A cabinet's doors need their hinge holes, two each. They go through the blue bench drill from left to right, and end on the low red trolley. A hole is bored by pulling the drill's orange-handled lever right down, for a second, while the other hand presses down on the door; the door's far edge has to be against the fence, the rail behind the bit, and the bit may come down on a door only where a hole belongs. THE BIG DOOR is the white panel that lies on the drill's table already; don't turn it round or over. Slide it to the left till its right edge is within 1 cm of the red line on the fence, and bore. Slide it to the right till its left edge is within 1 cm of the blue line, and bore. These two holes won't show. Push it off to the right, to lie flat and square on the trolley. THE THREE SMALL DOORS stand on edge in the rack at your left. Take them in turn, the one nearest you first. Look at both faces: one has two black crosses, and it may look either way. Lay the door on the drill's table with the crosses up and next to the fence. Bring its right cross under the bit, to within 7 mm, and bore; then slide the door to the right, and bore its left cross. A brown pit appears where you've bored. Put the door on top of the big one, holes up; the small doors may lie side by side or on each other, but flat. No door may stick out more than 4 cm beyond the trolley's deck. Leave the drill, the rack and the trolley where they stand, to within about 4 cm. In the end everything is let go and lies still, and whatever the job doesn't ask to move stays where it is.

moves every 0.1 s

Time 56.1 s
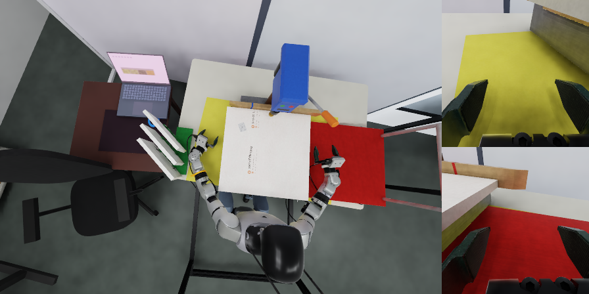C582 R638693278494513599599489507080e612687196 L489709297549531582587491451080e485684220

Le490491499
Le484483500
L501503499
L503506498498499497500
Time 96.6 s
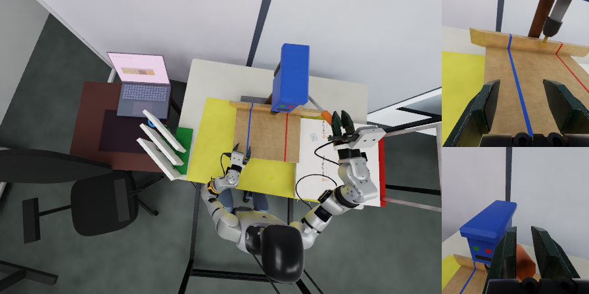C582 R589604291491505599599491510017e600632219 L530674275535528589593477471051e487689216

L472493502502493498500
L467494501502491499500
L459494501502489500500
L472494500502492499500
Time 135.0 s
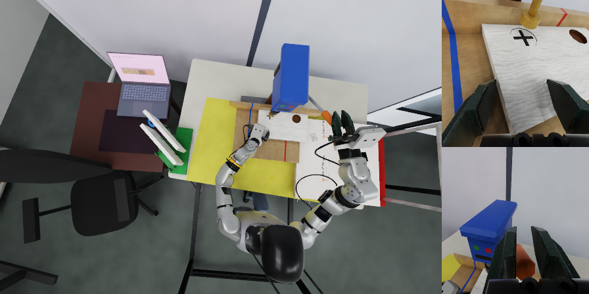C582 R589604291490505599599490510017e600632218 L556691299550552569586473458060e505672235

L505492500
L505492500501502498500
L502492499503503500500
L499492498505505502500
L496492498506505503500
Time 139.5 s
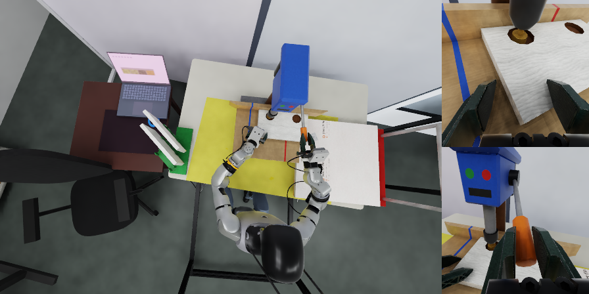C582 R588648284492501600599490509018e612674211 L555691298553547570584482448060e501673234

R499512502496499500500 L490531492491499508500
R499512501496499500500 L490531492491499508500
R499512501496499500500 L490531492491499508500
R499512501496499500500 L490531492491499508500
R500512501496499500500 L490531492491499508500
R499512501496499500500 L490531492491499508500
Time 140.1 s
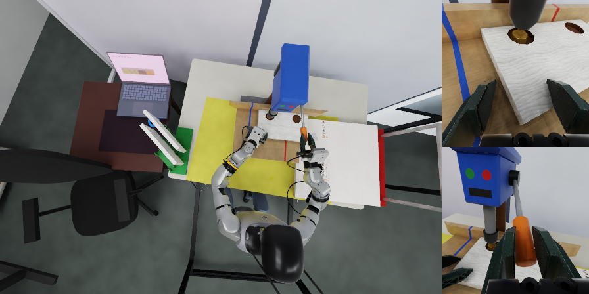C582 R588648284491501600599490509019e612674211 L555691298553547570584482448060e501673234

R499512501496499500500 L490531492491499508500
R500512502496499500500 L490531492491499508500
R500510501496499500500 L490531492491499508500
R499508500496499501500 L490531492491499508500
R499495496496499501500 L490531492491499508500
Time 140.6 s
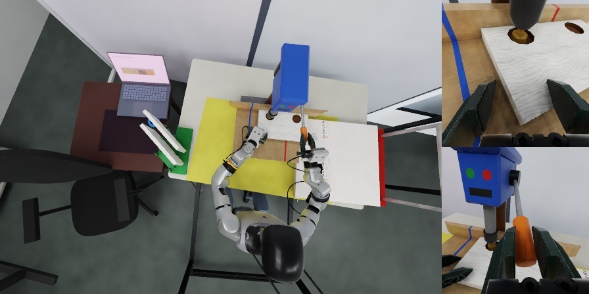C582 R588647284491502600599489509019e612673212 L555691298553547570584482448060e501673234

R499483493496500501500 L490531492491499508500
R499472493497499501500 L490529492491499507500
R499470495496499501500 L491528493492499507500
R499473498496499500500 L491527493492499507500
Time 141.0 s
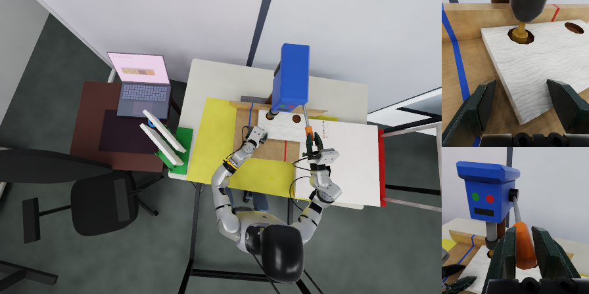C582 R588634282492501600599489508018e611664216 L555691298553547570584482448060e501673234

R500473502496499501500 L493520494494499505500
R500472506496499501500 L496513496495499504500
R500472509495499501500 L497507497497500502500
R501474512495499500500 L497505498495499500500
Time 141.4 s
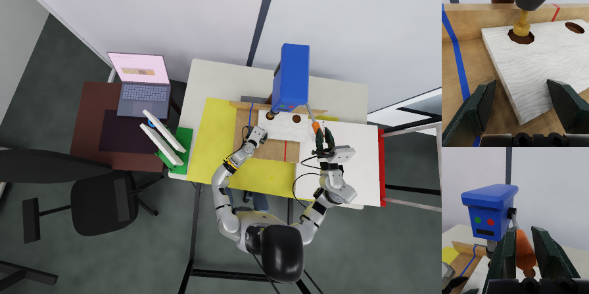C582 R588620283492501600599490508018e608652219 L555691298553548570584483448060e501673234

R501474515496499500500 L499502498494498498500
R502475517496499500500 L499499499494497497500
R504475517496499500500 L500494501493495494500
R507473517496500500500 L502490502493494492500
